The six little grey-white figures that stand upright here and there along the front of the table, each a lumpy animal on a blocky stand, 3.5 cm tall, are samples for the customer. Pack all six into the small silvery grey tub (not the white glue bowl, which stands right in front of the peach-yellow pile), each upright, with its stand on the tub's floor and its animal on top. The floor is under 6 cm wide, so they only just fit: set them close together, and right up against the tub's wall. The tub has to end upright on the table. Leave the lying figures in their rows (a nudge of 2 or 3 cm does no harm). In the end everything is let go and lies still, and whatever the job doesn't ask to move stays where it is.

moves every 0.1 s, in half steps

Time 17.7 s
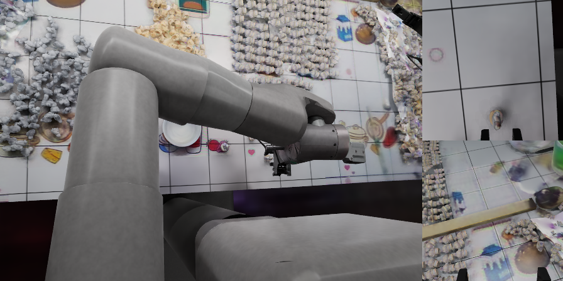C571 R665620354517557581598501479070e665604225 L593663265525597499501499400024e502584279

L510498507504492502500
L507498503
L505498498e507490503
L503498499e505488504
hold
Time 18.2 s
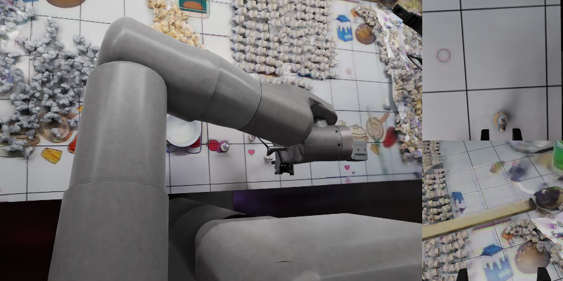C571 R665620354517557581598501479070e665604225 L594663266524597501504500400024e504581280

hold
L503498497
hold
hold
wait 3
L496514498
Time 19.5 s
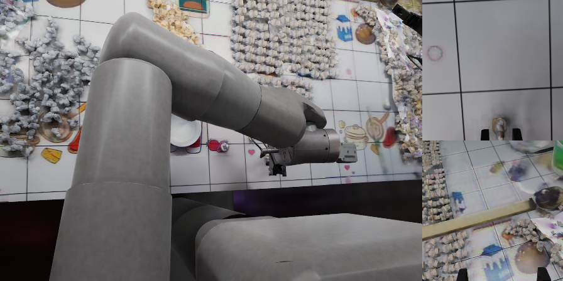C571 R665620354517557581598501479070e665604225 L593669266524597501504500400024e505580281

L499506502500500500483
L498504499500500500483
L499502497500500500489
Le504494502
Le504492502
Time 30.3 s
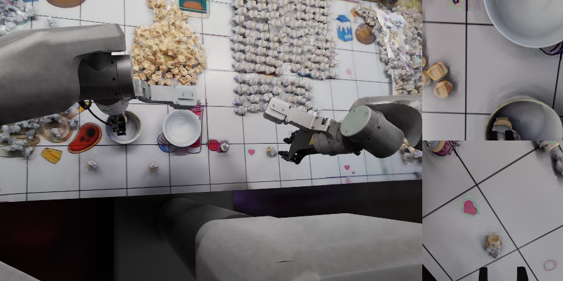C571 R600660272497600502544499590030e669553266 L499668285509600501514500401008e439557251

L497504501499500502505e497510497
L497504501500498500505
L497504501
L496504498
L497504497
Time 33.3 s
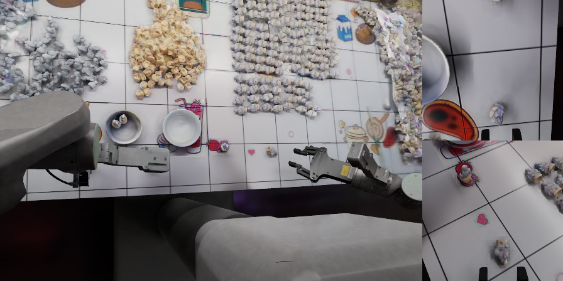C571 R606661266432566532543501590030e672574182 L484663258501600497501497400023e428559219

R498510505
R499510506501502503500
R499512508502502505500
R499510506
R502504505
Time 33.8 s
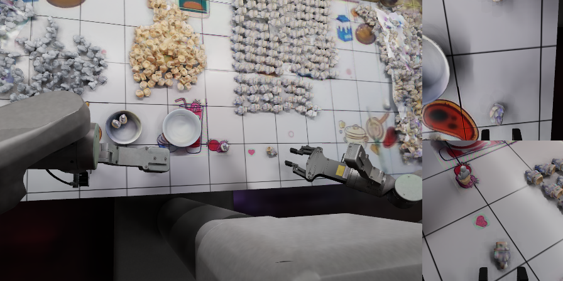C571 R606664267430563533543501590030e671577183 L484663258501600497501497400023e428559219

hold
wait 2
R489510510502500505500
R476520515507500510500
R469522521508500512500
R468522523508500512500
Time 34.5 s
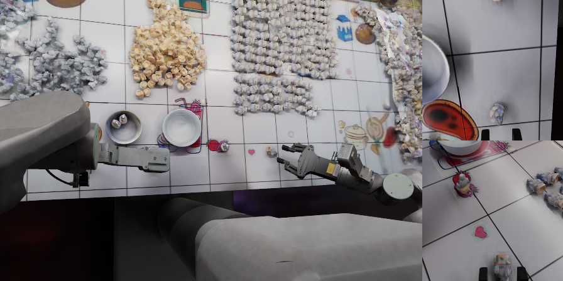C571 R601668269425557535543500590030e669583185 L484663258501600497501497400023e428559219

R479520517507500510500
R489516510505500509500
R495516506505500509500
R493516506505500509500
R497516503
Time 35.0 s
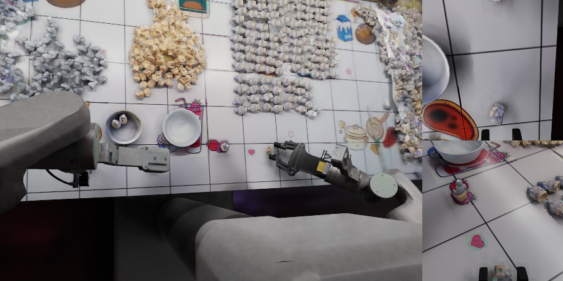C571 R598672271421549537543499590030e666590186 L484663258501600497501497400023e428559219

R499512502
R500506500500500500486
R500502500500500500486
R500502500498500499490
R500502500498500499495
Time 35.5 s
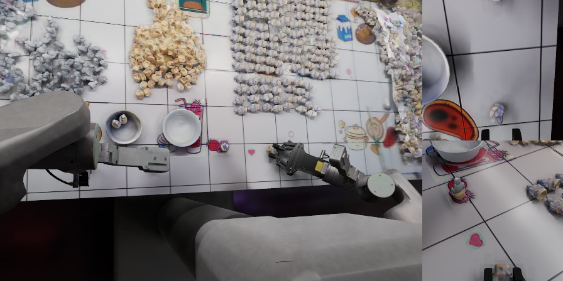C571 R598673271421549538543500590021e666591186 L484663258501600497501497400023e428559219

R500500500500500500495
R501500498500500500495
R501494498495500491505
R501488498492500483500
R500480500493500482500
R500478500493500482500
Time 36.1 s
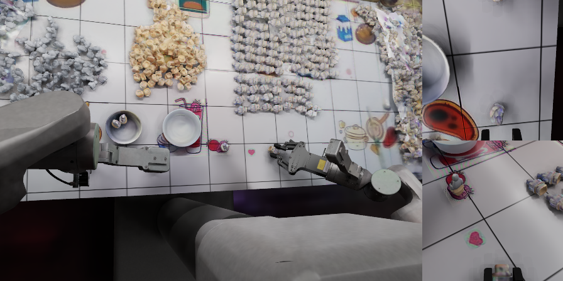C571 R598671271428559535544500590021e668587186 L484663258501600497501497400023e428559219

R498472499494498489500
R498468499498498495500
R492482503491502485500
R484494506485508476500
R475492513485506474500
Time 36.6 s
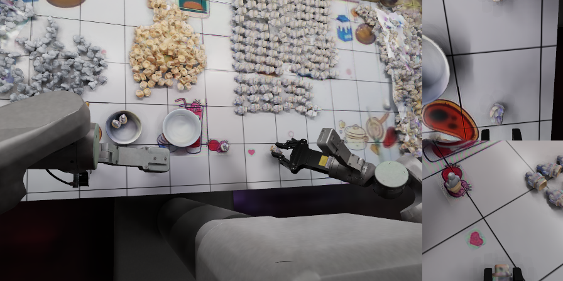C571 R597668271440574530547502588021e670586189 L484663258501600497501497400023e428559219

R474492515485506474500
R473490521486506472500
R472488523486506472500
R471486526487506475500
R472486529489508475500
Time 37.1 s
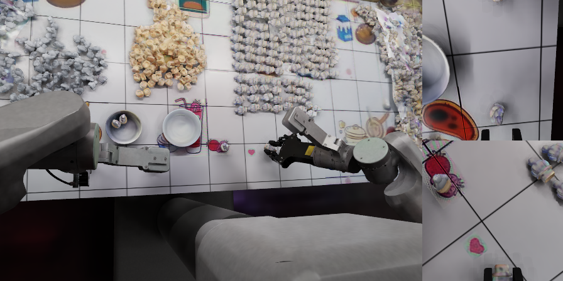C571 R593669273465592518554504584021e668597202 L484663258501600497501497400023e428559219

R473490527492504483500
R479488521495502487500
R492492514498502490500e561436632
R490496507487506479500e564410706
R505500513482510461500e536410748
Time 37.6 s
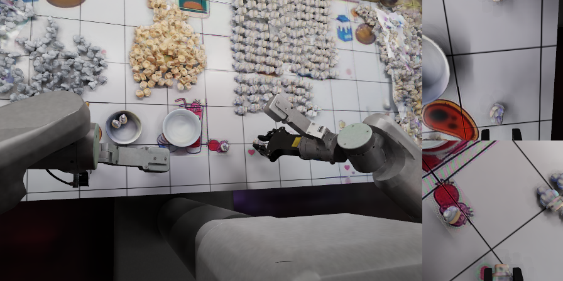C571 R584667275466593515554506584021e668601216 L484663258501600497501497400023e428559219

R520504518476514446500e498418760
R534508517470516434500e461430759
R544508520464516423500e433426763
R557510515468500415500e419420751
R571508517474484412500e408406741
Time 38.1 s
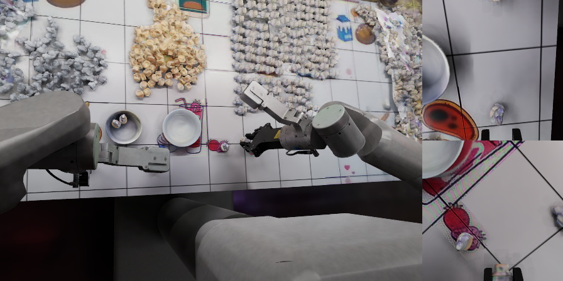C571 R576668275477597504560511579021e663595247 L484663258501600497501497400023e428559219

R577506519478468411500e398394724
R577500530484458418500e391382705
R567496541492454431500e384370681
R543492550499458447500e382370642
R518490548502464466500
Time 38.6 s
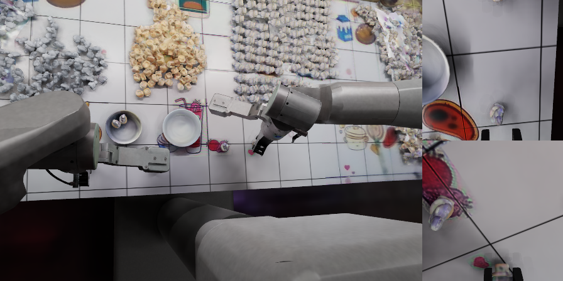C571 R586670275524597490538500593021e642575281 L484663258501600497501497400023e428559219

R501494527497470477500
R501500518496472479500
R500502515495470478500
R499502513498480486500e406442519
R498500514504492495500
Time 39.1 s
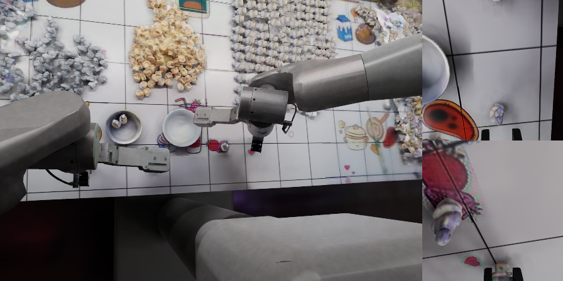C571 R586671278540591492519501598021e617559291 L484663258501600497501497400023e428559219

R499504506
R499506502
R500504500500500500514e484490502
R500504500500500500511e484488502
R502500501501500498506
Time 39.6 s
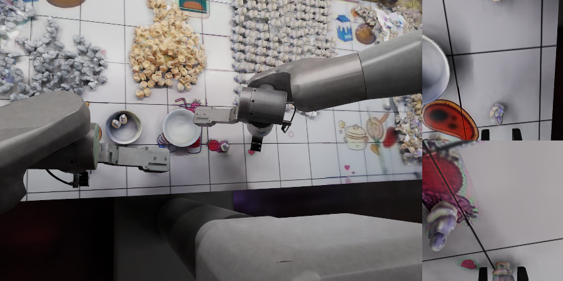C571 R587672278540591492519500598030e615557291 L484663258501600497501497400023e428559219

hold
hold
hold
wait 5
R500492500500500504500 L502514501504500502500
R500484500501500507500 L504528502507500503500
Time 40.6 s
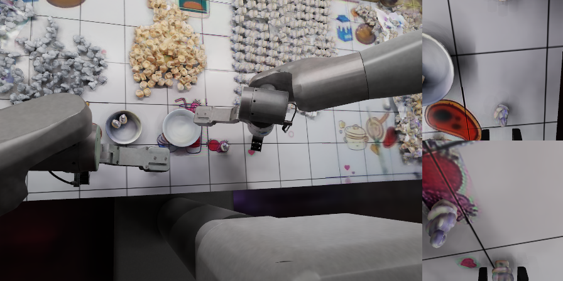C571 R587671278539592493519500598031e616555291 L484665259500600500502500400023e428560220

R499474502502500514500 L505532494
R497468501504498520500e542456495 L501528492
R500462500505500524500e554448491 L500520496
R502458505506500525500 L499512497
R505474504502502514539 L499506497498500499483e500506496
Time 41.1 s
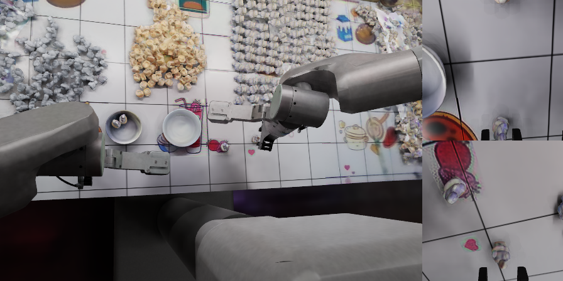C571 R586664278522598496518500598036e628547289 L484669258500600500501500400020e428561224

R502490501500502504539 L501504498500500500483
R500498500500500500527 L498502499500498500490
R500500500500500500509
hold
hold
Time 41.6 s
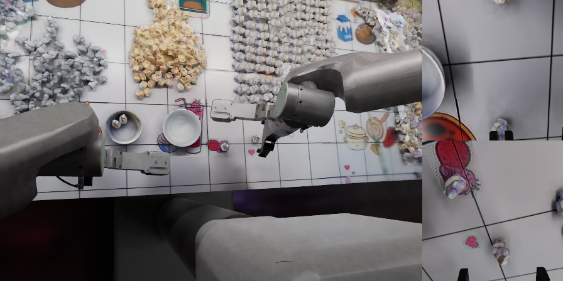C571 R586663278521598496519500598069e631546289 L484670258500600500501500400007e428561223

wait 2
R509498504501500503500 L500488500
R519496506 L500474500
R541492512499504506500e549480483 L504460506498492499500
R559490520500504509500e573474469 L505454509493482497500
R569488527502506510500 L508462517497476497500
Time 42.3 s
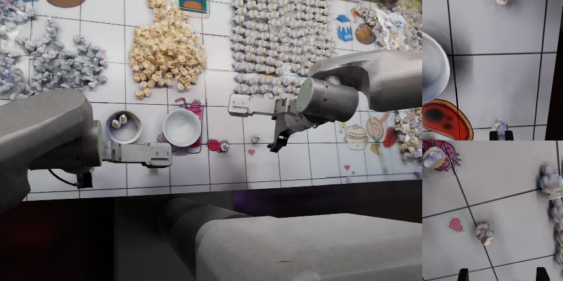C571 R595662282515599497519500598069e642543284 L484662257501600495511495401007e428560221

R568488524501506512500 L509474524502474501500
R565488522502506510500 L510482517502478501500
R566488523502506510500 L514490522505480502500
R566488525502504510500e585500433 L515496524507476503500
R566488525502506510500e582510429 L518498523508480501500
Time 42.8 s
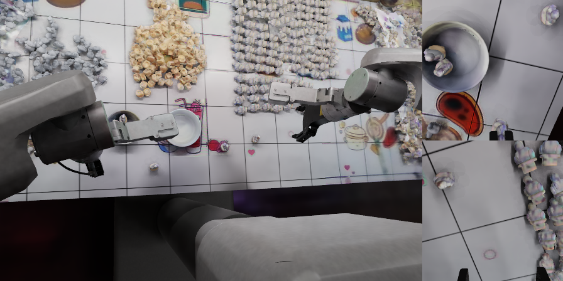C571 R611659289506600499520500598069e661539271 L487659263500600499534499406007e429561225

R562490519501508512500 L519500526504480502500
R568488524502506510500 L520500529500476500500
R565488527502506510500e556508429 L515498540504480502500
R563486530504506511500e556522424 L514498537504478502500
R564490524503506512500 L517500530502476501500
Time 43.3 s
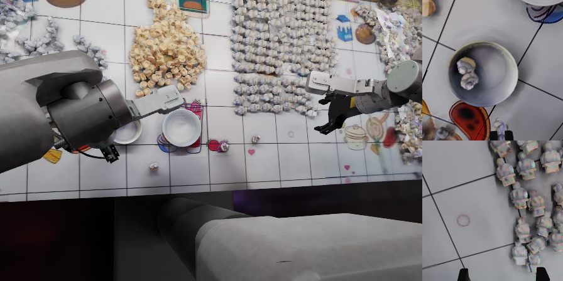C571 R627656294497600501522500597069e675541254 L492659270500600500555500416007e431560234

R564490524502506510500 L516500529502478501500
R565488527502506510500 L517500525500476500500e514494537
R563490526504506511500e530530439 L515500524500476500500e513486539
R552492521503506508500e523530449 L507498523501482503500
R540494513501506507500 L508498517502480501500
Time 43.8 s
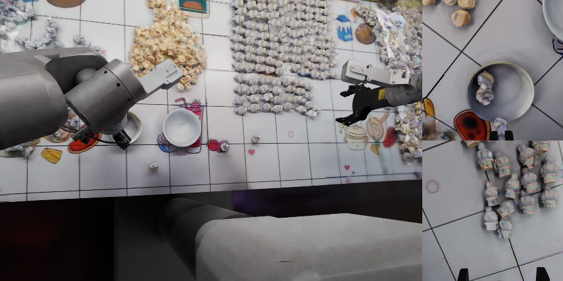C571 R641654300489599503525500597069e682546241 L495659275500600500572500431007e434560241

R535498511501504507500 L508500512502480501500
R531498509502502505500 L504500511502482501500
R525496507500502504500 L505500509500486500500e508482517
R519496506 L504500506500490500500e508480517
R516498507e505520485 L499498506501494503500
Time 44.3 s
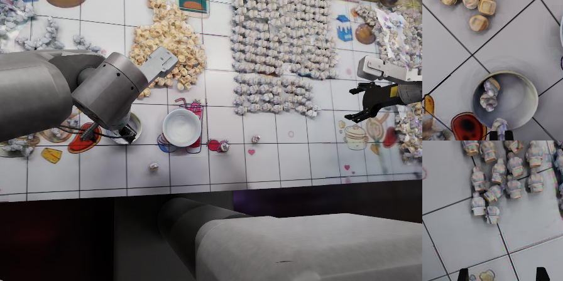C571 R647653303485599504527500596069e683547237 L496659277501600500581499441007e435557244

R514498504501502503500e506522483 L501498503501494503500
R514508493498504504500 L503500503500494500500
R511506494 L502500501500496500500
R508500501499502502500
R508498501
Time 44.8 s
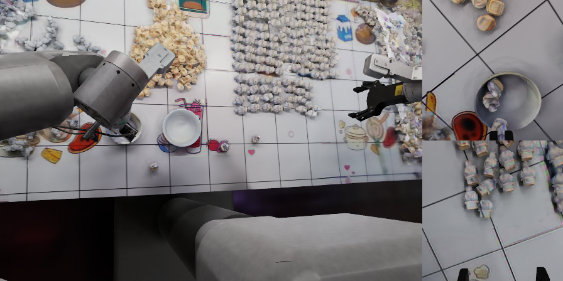C571 R650652304484599505528500596069e684550235 L496659277500600500584500445007e435557245

R506500501
Le504488506
Le504488506
hold
hold
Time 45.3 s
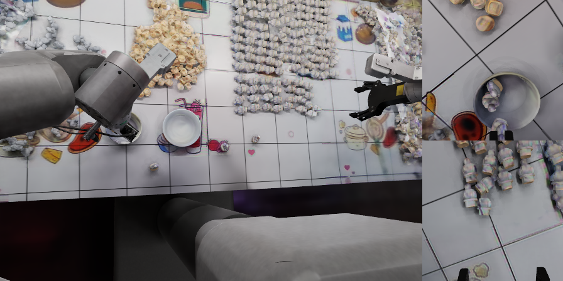C571 R651652304484599505529500596069e684550234 L496659277500600500584500445007e436556246

hold
hold
L501516498
L501530494501502498500
L498536490498504499500
L497534492
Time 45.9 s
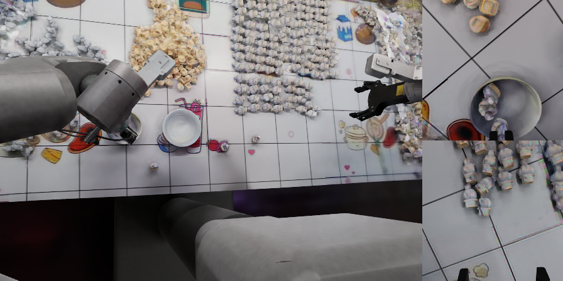C571 R651652304484599505528500596069e684550235 L497664276500600501582500443007e436558247

L497528497
L497522497
L496516498
L496510500
L495506502
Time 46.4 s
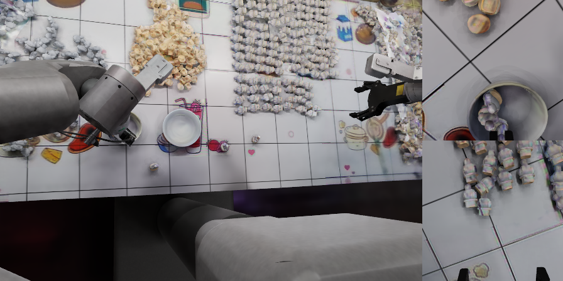C571 R651652304484599505528500596069e684550235 L496668276500600500582500443007e437559248

L497504503
L497504501500502500505
L498502499500502500505
hold
L496502498
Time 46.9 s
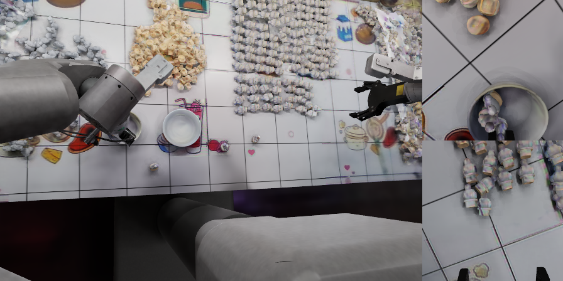C571 R651652304484599505528500596069e684550235 L496668276501600500582500442009e437559248

L496504500
L496504500
L496490500
L496478500
L504468502500504500500
L512466503502510501500
L526480505503514499513
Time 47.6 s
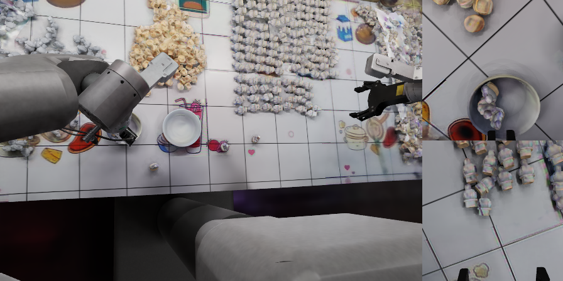C571 R651652304484599505528500596069e684550235 L497663276500600500580500440011e436557247

L542492504501518498513
L557498504501520498509
L570500501503520499500
L550502500503514499500
L551502499501512498500
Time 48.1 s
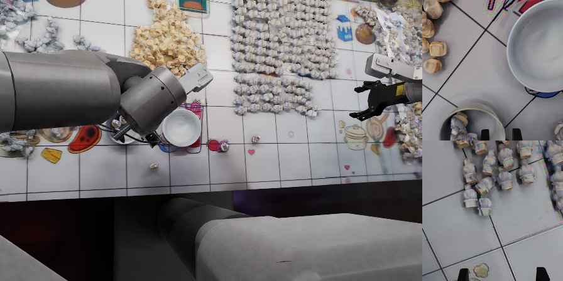C571 R651652304484599505528500596069e684550235 L511662277501600502569500428024e445558259

L563502502501512498500e549498552
L573500504501514498500e557498558
L570500505502516501500
L573500504503514499500
L574500502501514498500
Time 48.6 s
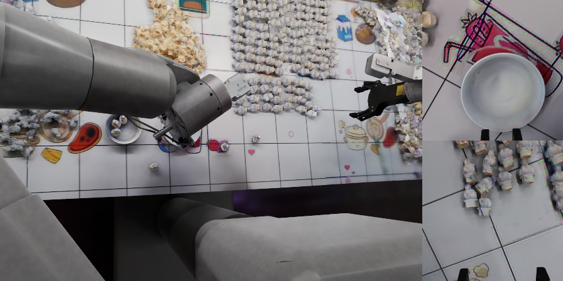C571 R651652304484599505528500596069e684550235 L529662277503600502560500420024e458558271

L573502504501514498500
L573502504502514496500
L572502501501514498500
L574500502501514498500
L575500503501514498500
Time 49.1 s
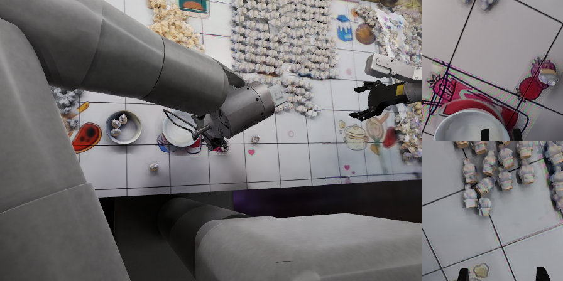C571 R651652304484599505528500596069e684550235 L547662278505600503549500413024e474561279

L572500501501514498500
L574502502501514498500
L574502502502514496500
L574500502502514496500
L574500502501514498500
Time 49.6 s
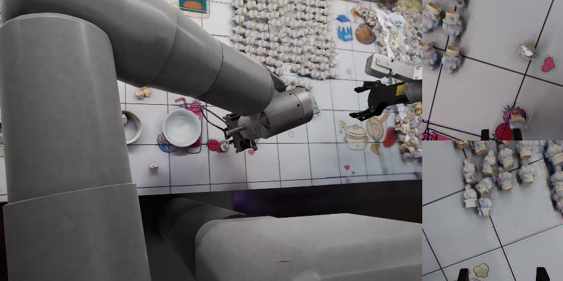C571 R651652304484599505528500596069e684550235 L565662278507600503537500407024e489564283

L573500504501514498500
L560500503501512498500
L548502501501512498500
L541502501501512498500
L535500500501510498500
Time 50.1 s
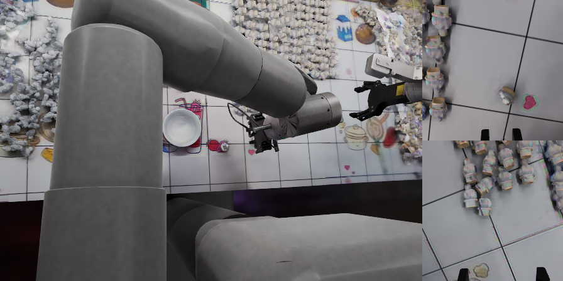C571 R651652304484599505528500596069e684550235 L579662278509600503526500403024e501566284

L526500501500508500500
L521500503500508500500e526488501
L518500504500508500500e524484500
L515500507502510501500
L513502506502508501500
